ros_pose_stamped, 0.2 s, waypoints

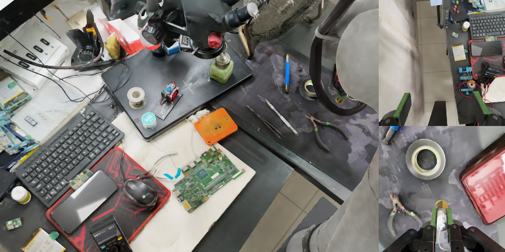R 209 -696 75, 0 -1 -100, -21 -98 0, 18. L 347 236 387, 47 3 -88, 0 -100 -3, 91. Camera 136 -3 958, 31 -32 -89, -72 -70 0
right_pose: {position: {x: 0.2091, y: -0.6961, z: 0.0748}, orientation: {x: 0.995, y: -0.104, z: 0.002, w: 0.002}}
right_gripper: {position: 0.0179}
left_pose: {position: {x: 0.3470, y: 0.2360, z: 0.3872}, orientation: {x: -0.970, y: 0.005, z: -0.244, w: 0.015}}
left_gripper: {position: 0.0908}

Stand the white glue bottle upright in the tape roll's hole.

right_pose: {position: {x: 0.2091, y: -0.6945, z: 0.0912}, orientation: {x: 0.995, y: -0.104, z: 0.002, w: 0.000}}
right_gripper: {position: 0.0000}
